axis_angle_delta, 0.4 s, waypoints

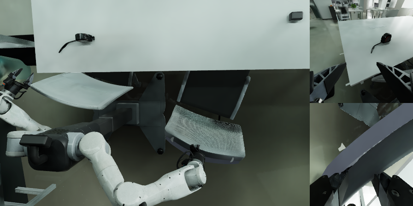R -73 -688 164, 21 -15 -97, 90 41 14, 37. L 360 397 148, 76 -33 -56, -39 -92 2, 80. Camera 322 -642 1306, -12 18 -98, -1 -98 -18

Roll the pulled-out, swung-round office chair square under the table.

right position: 1.2 -0.4 0.0; rotation: -0.11 -0.02 0.99 1.7; gripper: 0.0
